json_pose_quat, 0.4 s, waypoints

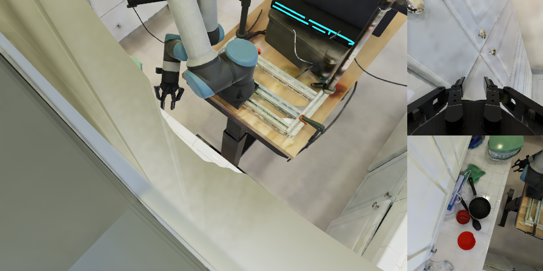R 211 -206 -81, 63 38 -68, -74 54 -39, 34. Camera 603 352 1027, -32 -28 -91, -66 75 0
{"arm": {"position": [0.211, -0.206, -0.081], "rotation": [0.401, -0.477, 0.782, -0.002], "gripper": 0.034}}

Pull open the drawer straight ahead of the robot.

{"arm": {"position": [0.207, -0.101, -0.088], "rotation": [0.442, -0.697, 0.565, -0.005]}}
